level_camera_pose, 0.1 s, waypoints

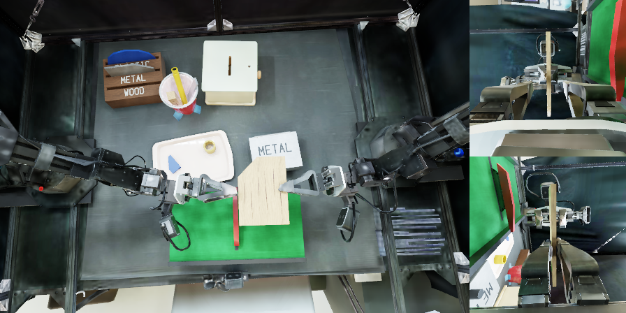R 101 650 72, -98 1 -18, -1 -100 1, 5. L -8 650 63, 99 -1 -15, 1 100 1, 40. Camera 852, -1 98 21, 100 1 0
R525663268402501482499400501005 L498662266599499485501600501040

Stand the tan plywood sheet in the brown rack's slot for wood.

R524661268401500484500400500000 L503660266599498485502600500035
